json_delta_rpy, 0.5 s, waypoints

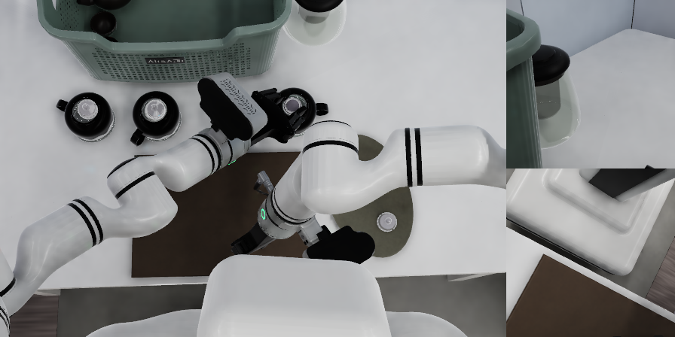R 184 18 84, -14 25 -96, -47 83 29, 28. L 407 -52 73, 52 -64 -56, -78 -63 -1, 24. Camera 71 21 1014, 24 -1 -97, -4 -100 0

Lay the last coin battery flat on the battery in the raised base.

{"right": {"position": {"x": 14.3, "y": -42.3, "z": 4.8}, "rotation": {"roll": 0.1, "pitch": 0.1, "yaw": 0.1}}, "left": {"position": {"x": -0.4, "y": -1.1, "z": 1.2}, "rotation": {"roll": 0.3, "pitch": 0.4, "yaw": -0.1}, "grip": 0.66}}
